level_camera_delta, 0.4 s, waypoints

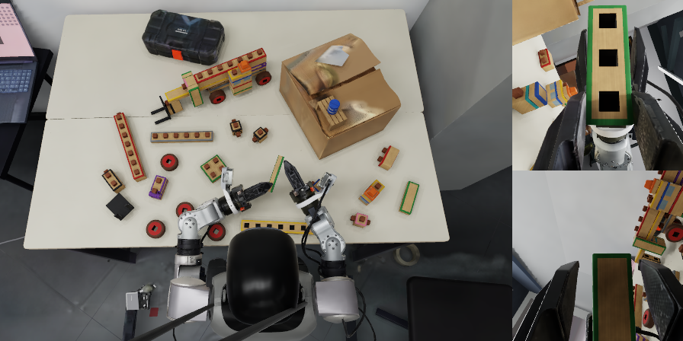R 69 866 307, -49 -26 84, 10 93 34, 45. L 21 890 261, 90 -20 40, -5 -93 -37, 31. Camera 1034, -1 95 32, 100 1 0

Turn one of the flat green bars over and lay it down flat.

R529484490501514498501 L440509484510512525469
